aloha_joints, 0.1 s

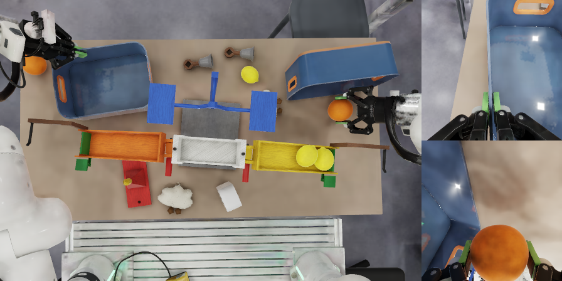R joints 102 -35 -112 -119 13 131 55, 581 -422 62, 13 65 -75, -95 -14 -28, 68. L joints -14 52 43 -61 -70 87 110, 756 363 100, 4 -64 -76, -99 -14 6, 4. Camera 460 -8 931, 3 -2 -100, -1 -100 2
[-0.246, 0.911, 0.742, -1.072, -1.222, 1.525, 1.912, 0.04, 1.783, -0.606, -1.963, -2.084, 0.235, 2.279, 0.967, 0.81]

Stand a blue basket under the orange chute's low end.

[-0.358, 0.758, 0.796, -1.355, -1.168, 1.577, 2.015, 0.00, 1.680, -0.543, -1.842, -2.141, 0.260, 2.326, 0.875, 0.33]
